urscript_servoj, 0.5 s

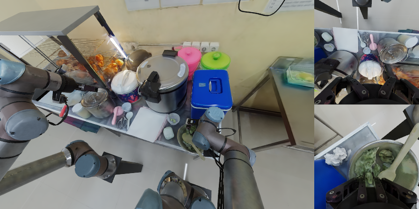R joints 73 -95 135 -128 -85 -71, 382 -262 76, -1 11 -99, -81 58 7, 22. L joints 73 -127 112 -103 -81 -16, 372 378 432, 50 2 -87, -3 100 0, 88. Camera 122 -164 847, 47 27 -84, 29 -95 -14
servoj([1.2696, -1.6566, 2.3609, -2.2261, -1.4789, -1.2345]) # right
rq_move(191) # right
servoj([1.2722, -2.2146, 1.9589, -1.8014, -1.4094, -0.2760]) # left
rq_move(0) # left

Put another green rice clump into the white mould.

servoj([1.2562, -1.7667, 2.3415, -2.1465, -1.4780, -1.2450]) # right
rq_move(190) # right
